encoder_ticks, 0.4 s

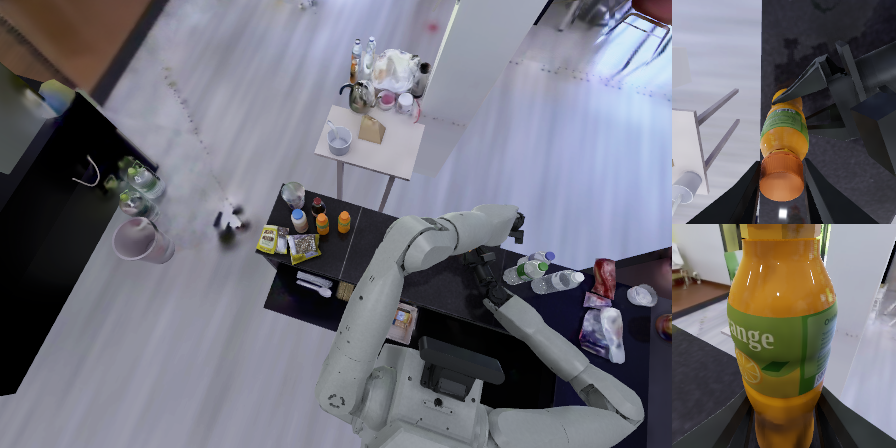R joints -50 -65 82 116 -66 9 -21, 584 -134 55, 83 53 -17, 54 -84 -1, 43. L joints -51 183 42 -83 93 44 40, 588 -136 168, 4 -3 -100, -100 -6 -4, 31. Camera 117 264 1340, 29 9 -95, 30 -95 0
1479,1312,2986,3368,1301,2146,1805,43,1465,4131,2530,1109,3101,2544,2502,31

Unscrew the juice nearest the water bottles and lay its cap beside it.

1480,1312,2985,3368,1306,2147,1805,0,1517,4177,2474,1111,3384,2636,2377,0
